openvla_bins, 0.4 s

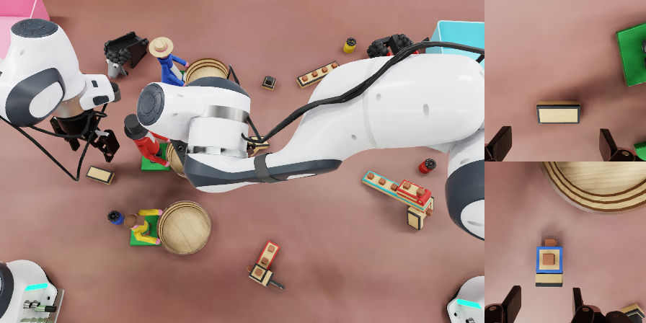R 7 -55 888, 44 10 89, -49 -81 32, 52. L -359 -19 881, -6 57 82, 94 30 -14, 84. Camera 896, -2 -36 -93

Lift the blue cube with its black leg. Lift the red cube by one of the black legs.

128 128 129 128 128 128 150 127 133 136 126 127 127 243
